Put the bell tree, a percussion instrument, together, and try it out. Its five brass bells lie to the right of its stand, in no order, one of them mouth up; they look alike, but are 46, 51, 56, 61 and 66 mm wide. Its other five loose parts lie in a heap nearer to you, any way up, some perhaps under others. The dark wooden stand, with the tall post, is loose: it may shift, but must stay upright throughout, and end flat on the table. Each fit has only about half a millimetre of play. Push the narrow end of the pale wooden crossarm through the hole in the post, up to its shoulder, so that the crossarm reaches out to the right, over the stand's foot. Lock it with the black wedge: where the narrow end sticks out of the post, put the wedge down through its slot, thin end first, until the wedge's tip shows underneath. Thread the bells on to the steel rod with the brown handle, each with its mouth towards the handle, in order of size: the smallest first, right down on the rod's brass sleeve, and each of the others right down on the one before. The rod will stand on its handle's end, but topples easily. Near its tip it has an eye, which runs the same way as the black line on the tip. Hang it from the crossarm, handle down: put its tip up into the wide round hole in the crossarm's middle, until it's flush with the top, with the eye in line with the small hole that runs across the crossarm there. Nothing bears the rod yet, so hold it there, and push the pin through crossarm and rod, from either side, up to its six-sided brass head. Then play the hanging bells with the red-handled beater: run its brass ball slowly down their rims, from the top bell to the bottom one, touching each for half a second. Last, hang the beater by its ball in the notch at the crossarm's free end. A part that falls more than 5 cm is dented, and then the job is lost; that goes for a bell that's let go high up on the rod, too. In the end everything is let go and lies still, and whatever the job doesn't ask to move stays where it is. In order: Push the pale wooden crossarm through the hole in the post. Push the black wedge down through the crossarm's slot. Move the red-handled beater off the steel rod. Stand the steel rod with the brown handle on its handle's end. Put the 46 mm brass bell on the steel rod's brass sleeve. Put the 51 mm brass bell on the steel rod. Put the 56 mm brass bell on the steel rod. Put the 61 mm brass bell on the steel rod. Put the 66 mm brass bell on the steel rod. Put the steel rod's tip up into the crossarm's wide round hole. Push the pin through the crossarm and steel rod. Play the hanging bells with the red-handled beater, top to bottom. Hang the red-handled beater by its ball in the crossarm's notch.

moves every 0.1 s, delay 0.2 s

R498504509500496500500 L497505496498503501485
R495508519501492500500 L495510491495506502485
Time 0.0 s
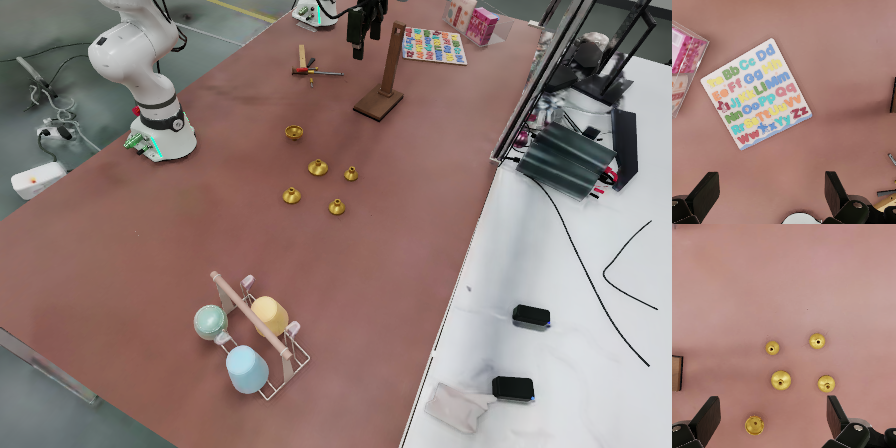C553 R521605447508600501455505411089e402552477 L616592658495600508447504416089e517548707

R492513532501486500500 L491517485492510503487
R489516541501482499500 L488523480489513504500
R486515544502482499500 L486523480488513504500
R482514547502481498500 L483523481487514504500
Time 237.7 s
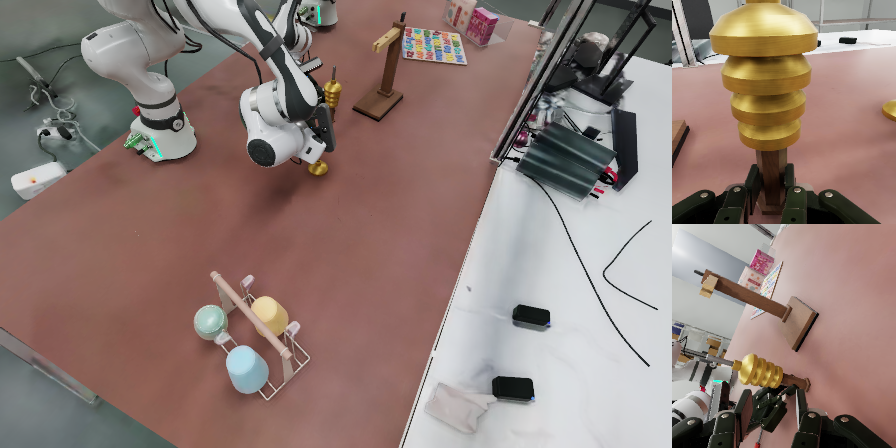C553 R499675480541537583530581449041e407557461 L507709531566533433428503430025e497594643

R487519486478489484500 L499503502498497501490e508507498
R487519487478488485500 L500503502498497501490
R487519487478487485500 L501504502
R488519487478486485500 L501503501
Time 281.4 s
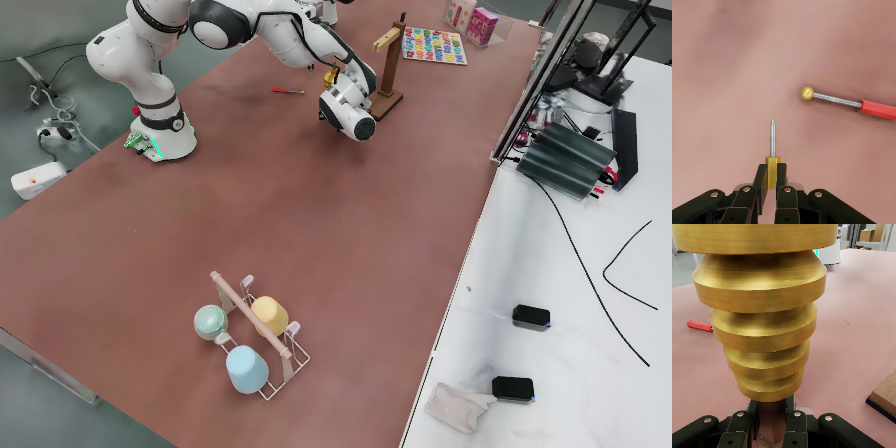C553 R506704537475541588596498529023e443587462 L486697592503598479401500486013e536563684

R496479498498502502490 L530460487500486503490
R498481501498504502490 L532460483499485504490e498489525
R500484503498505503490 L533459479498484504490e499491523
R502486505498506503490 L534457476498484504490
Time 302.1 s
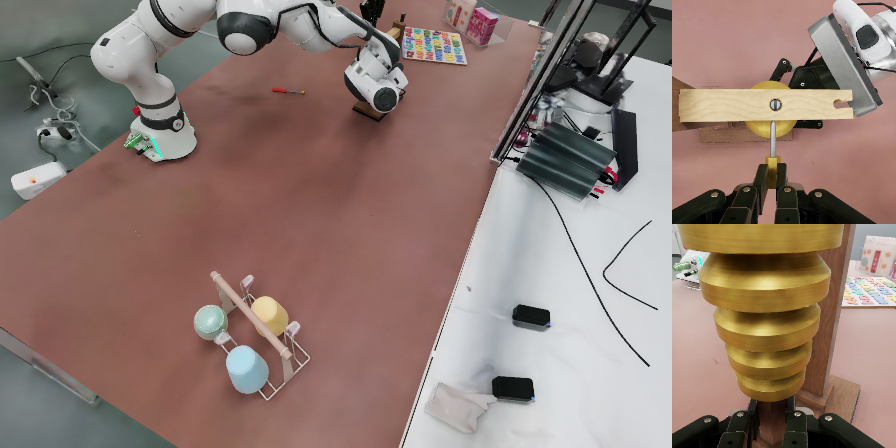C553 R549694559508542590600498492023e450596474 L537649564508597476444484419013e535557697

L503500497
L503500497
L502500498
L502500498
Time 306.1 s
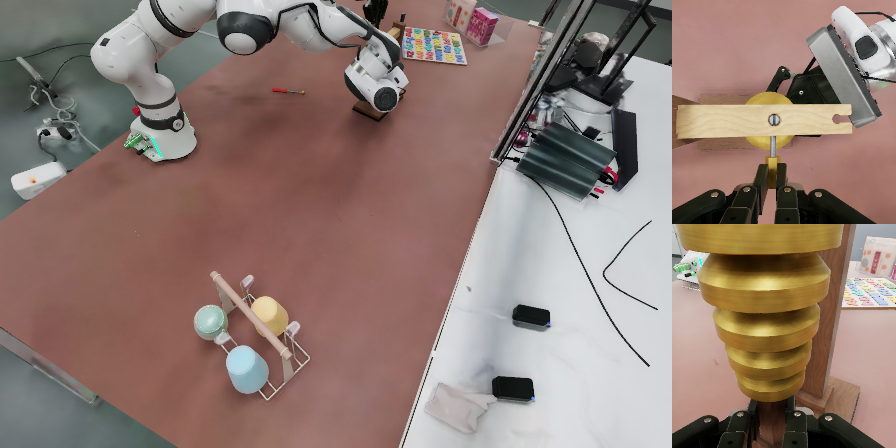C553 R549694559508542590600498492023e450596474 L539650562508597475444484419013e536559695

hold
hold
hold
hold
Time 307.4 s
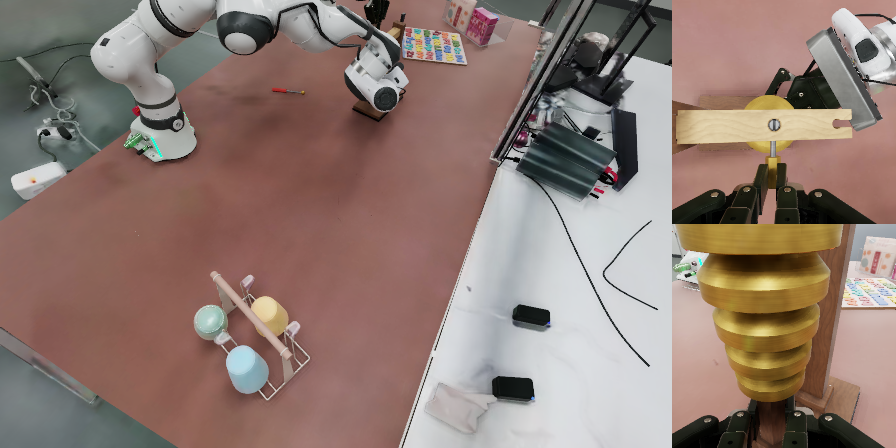C553 R549694559508542590600498492023e450596474 L540650561507597476444484419013e537559695

L504500496
L504500496
L505500496
L504500496
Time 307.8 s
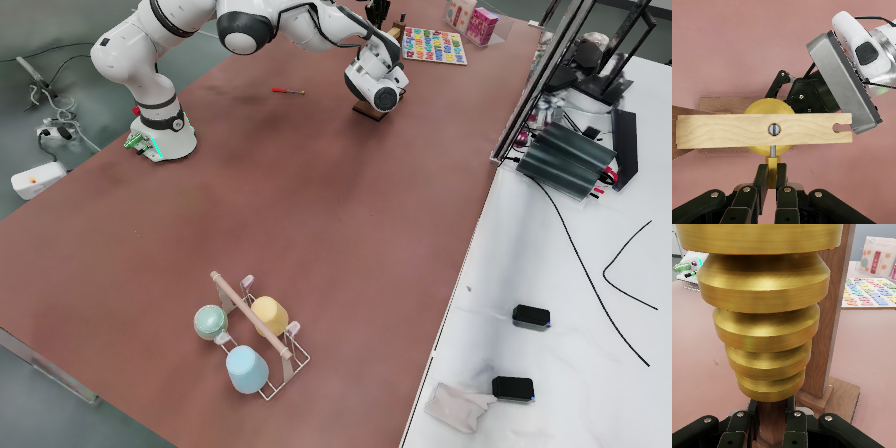C553 R549694559508542590600498492023e450596474 L541650560508597476444484419013e537560694

L504500497
L504500497
L504500497
L504500497
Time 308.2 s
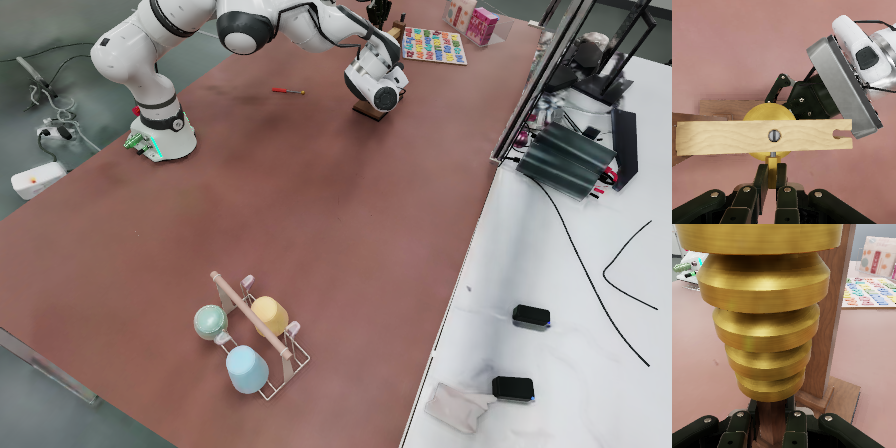C553 R549694559508542590600498492023e450596474 L542650560507597476444484419013e538560694

L504500497
L504500497
L503500497
L503500497
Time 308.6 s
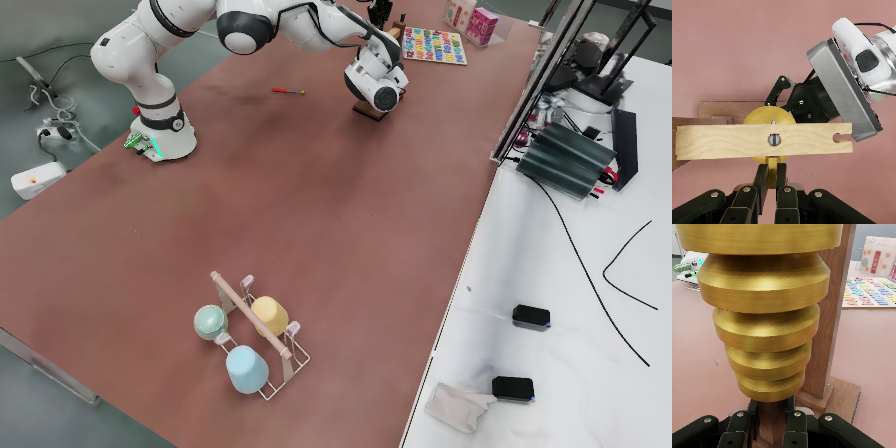C553 R549694559508542590600498492023e450596474 L543650559507597476444484419013e538561694

L503500498
L503500498
L503500498
L502500498
L502500498
L502500498
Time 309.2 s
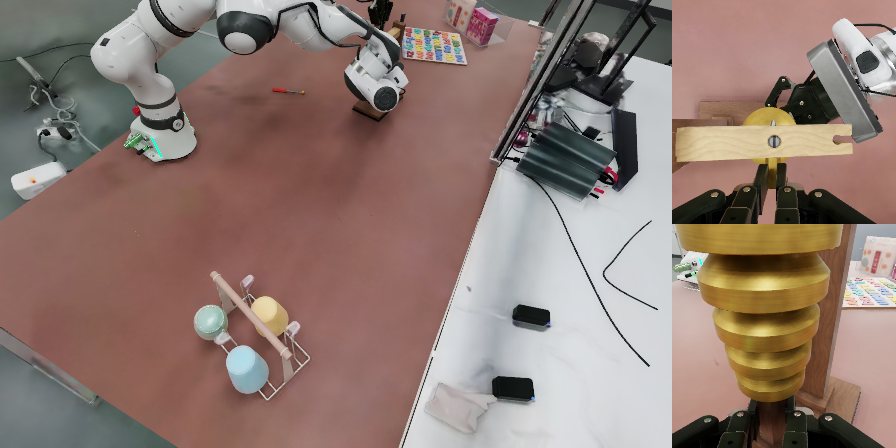C553 R549694559508542590600498492023e450596474 L543650559507597476444484419013e538561693

hold
hold
R500501500500500499526 L501500499500500500521
R500501500500500499526 L501500499500500500521
R500500500500500499526 L501500499500500500521
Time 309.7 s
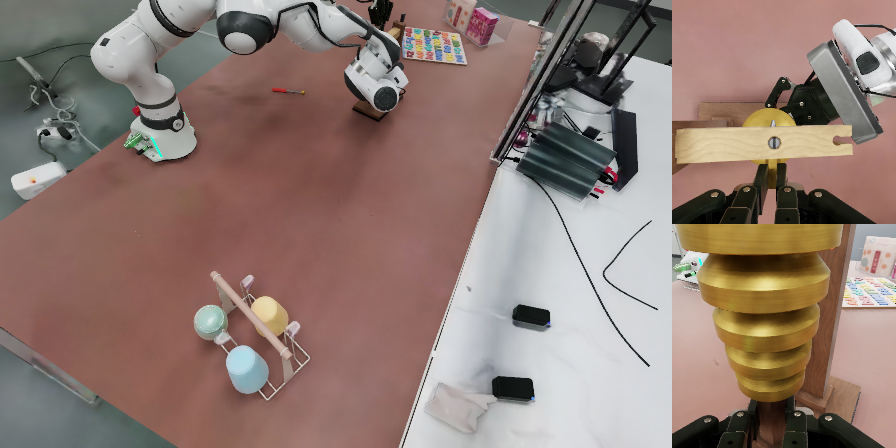C553 R549694559508542590600498492023e450595474 L543650559507597476444484419013e539561693

R499502500499500500519 L499500500500500500511
R498508498499500501506 L496500500
R497512498 L496499501
R498512498 L496499501
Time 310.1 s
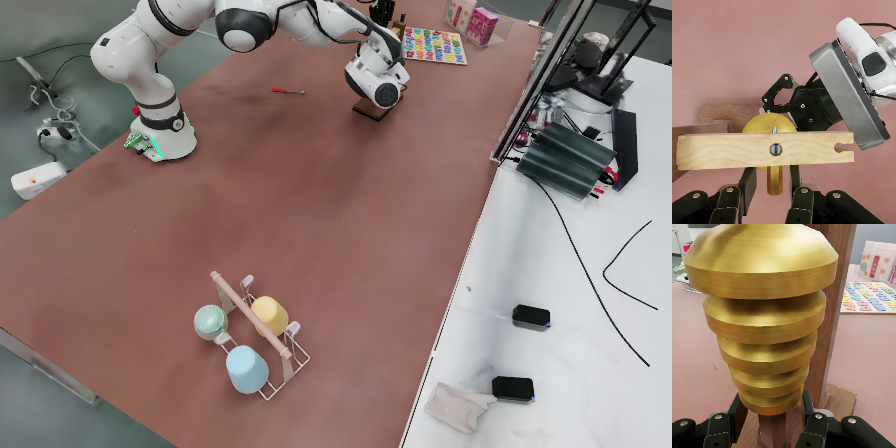C553 R549691559508542590600497493049e450594474 L544650559508597476444484419034e539561693

R500510498 L497499501
R503507499 L498499501
R504504500 L498499501
R504503501 L499499502
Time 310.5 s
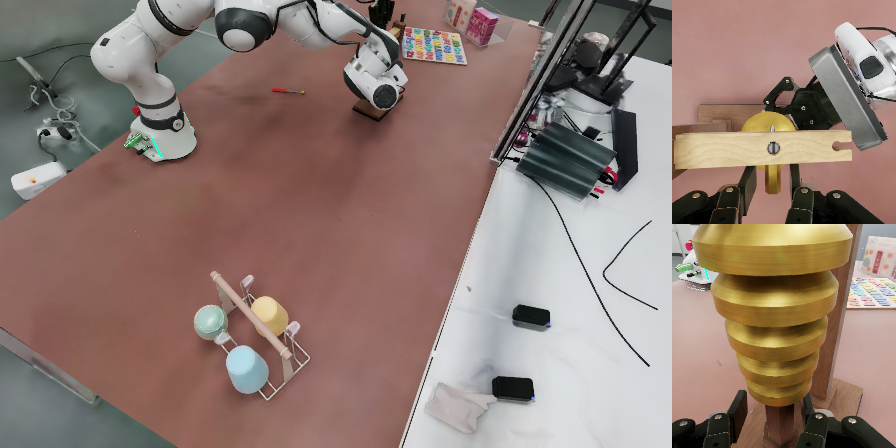C553 R548693558507543590600498493050e449594474 L544650558507597476444484419034e539561693

R504502502 L499499502
R504502496 L496494504
R504501490 L492489506
R503498478 L484479513
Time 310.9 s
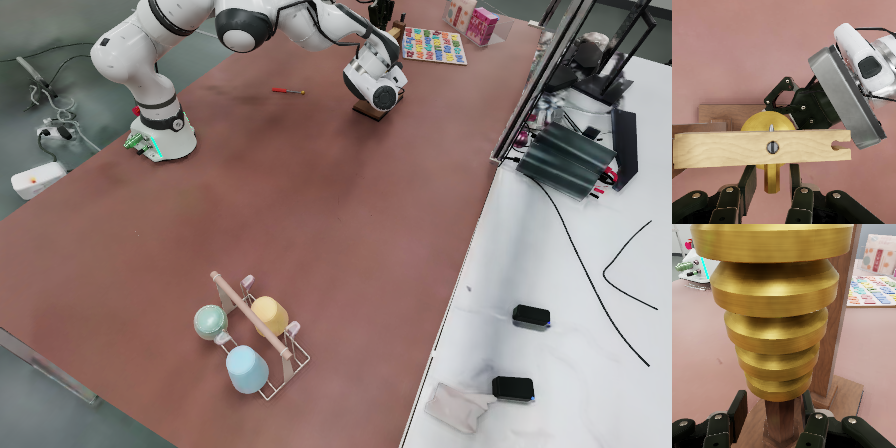C553 R548694558507543590600499493050e450595473 L543650558507597476444484419034e539561693

R502495468 L478472520
R500494471 L481477523
R496484467 L475493525503495501513
R492476466500497498500 L469509525505493502513
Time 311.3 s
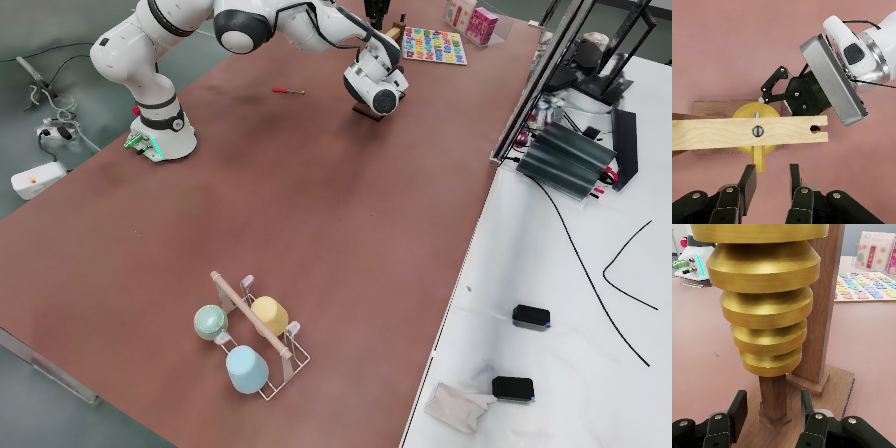C553 R550695552509543590599500490050e449594471 L538642559506596473442482421034e538560695

R490471467500496498500 L465518523506492503512
R486470463499497498500 L463525519506492505500
R482472460498497499500 L463529516506491505500
R478475458498498499500 L463532512506491506500e482494488
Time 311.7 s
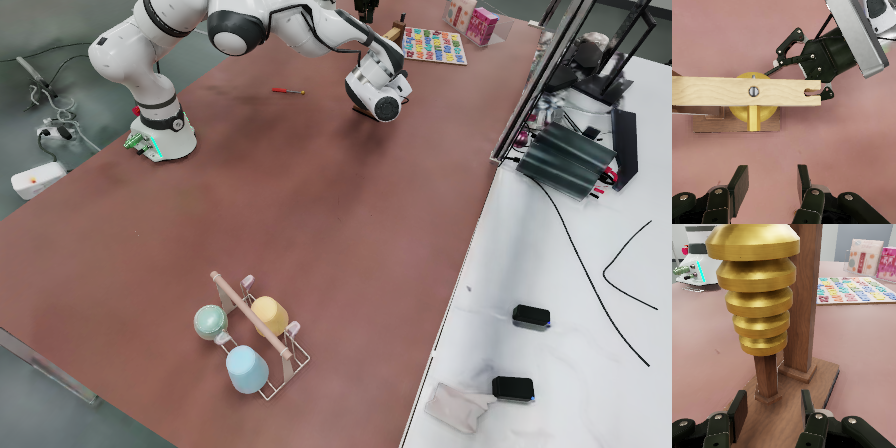C553 R551689542510541591599499489050e447592467 L528644563505597477445483418047e535557697

R477481468498498500500 L472526508505492505500
R475484467 L473526506505492505500
R474486465498499499500 L473526506504491505500
R473486459 L468529506505490505500
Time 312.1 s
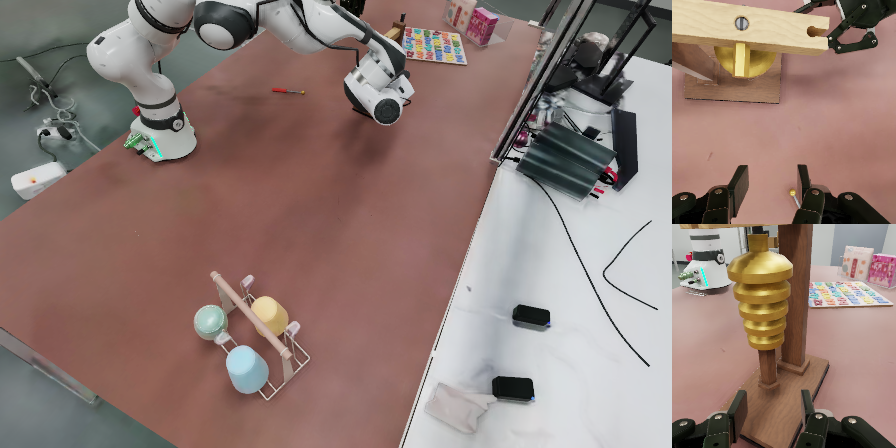C553 R549684531512540591599499488050e443588462 L518652566500598483450485414047e533557694

R475487467 L474524506504491504500
R475486465499499499500 L472526506504492505500
R475485464499500500500 L469527505504491506500
R474485460 L465531506504490508500
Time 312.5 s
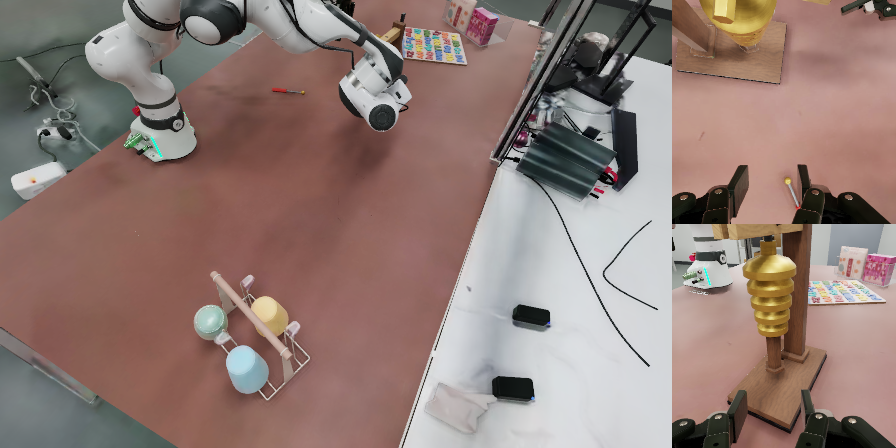C553 R546682521513541590599499486050e439584459 L509659567498599487456487411047e532558689

R477486468 L471526505504492507500
R476485466499500499500 L468528505504492508500
R476485465 L466529505504492509500
R474484461498500499500 L461533505505491510500
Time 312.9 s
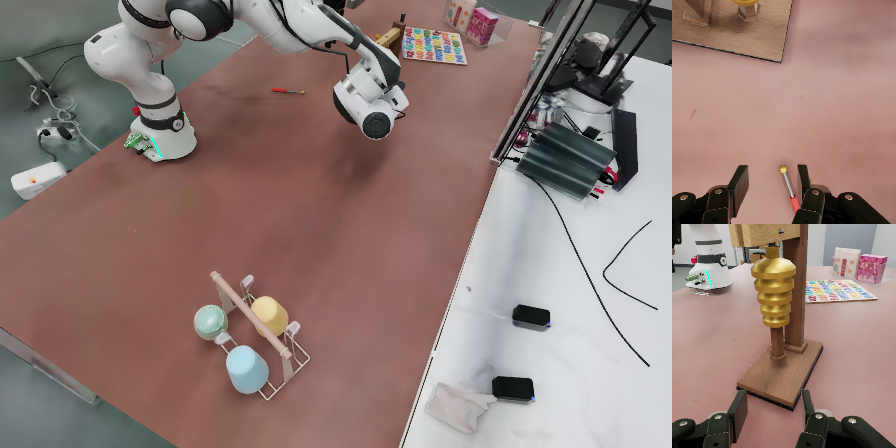C553 R543679510515540590599500483050e436581456 L501666568496599490462489408047e531560685

R476486469 L467528505504492509500
R476485467499500499500 L466529505505492509500e499509483
R475485466 L465529505505491509500
R474485461499500499500 L462532505505490510500
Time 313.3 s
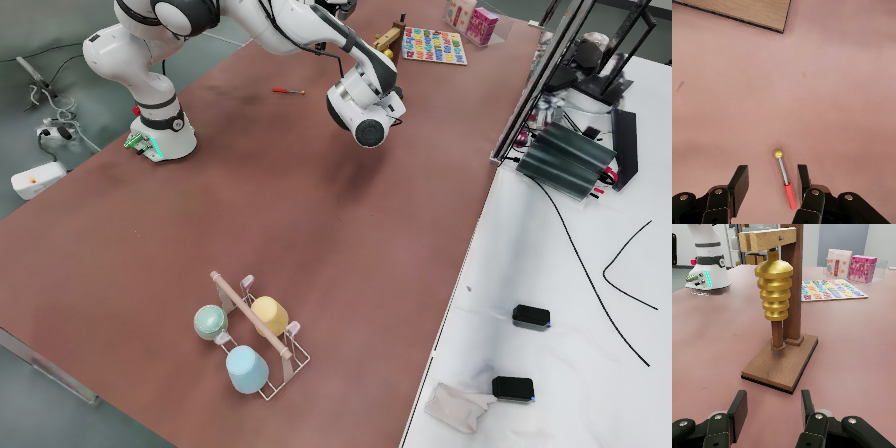C553 R540677499518540590598500481050e432578453 L492673569490599493467491406047e531563680

R477487469 L469525504504492508500
R476486468 L467527505504492508500
R475486467498499499500 L466528505505491509500
R475485463498500499500 L462532505506490509500
